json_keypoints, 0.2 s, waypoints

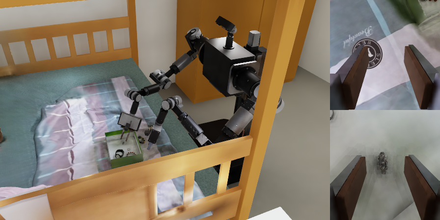R 698 -41 43, 44 25 -86, 79 -56 24, 31. L 611 261 200, 32 -9 -94, -49 -87 -8, 30. Camera 959 1473 1308, -28 -78 -56, -94 34 0
{"right": {"points": [644.6, -71.5, 146.2, 677.6, -26.8, 36.8, 718.1, -55.3, 49.3]}, "left": {"points": [572.3, 272.4, 313.0, 598.4, 239.7, 197.8, 622.7, 283.3, 201.8]}}

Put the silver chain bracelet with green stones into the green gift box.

{"right": {"points": [645.6, -72.0, 147.0, 679.0, -27.4, 37.7, 719.2, -55.8, 50.2]}, "left": {"points": [572.5, 272.3, 313.1, 598.9, 240.1, 198.0, 622.5, 282.5, 201.8]}}
